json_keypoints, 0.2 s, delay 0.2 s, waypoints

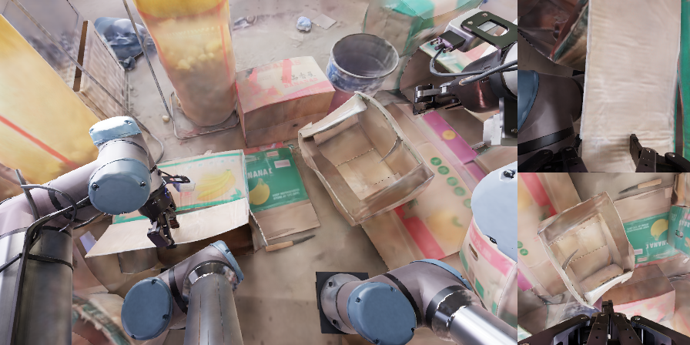R 374 -305 616, 48 2 -88, 0 100 2, 0. L 160 241 363, -47 -10 -88, 86 19 -48, 61. Camera 75 0 941, 43 2 -90, 2 -100 -2
{"right": {"points": [316.4, -307.5, 721.2, 373.7, -315.6, 615.6, 373.8, -295.1, 616.1]}, "left": {"points": [216.0, 253.5, 468.4, 194.7, 248.5, 343.6, 125.0, 233.3, 382.6]}}

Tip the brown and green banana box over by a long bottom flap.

{"right": {"points": [316.4, -307.5, 721.2, 373.8, -315.4, 615.6, 373.8, -295.3, 616.1]}, "left": {"points": [217.0, 253.4, 471.1, 197.0, 249.0, 345.7, 125.1, 233.2, 385.7]}}
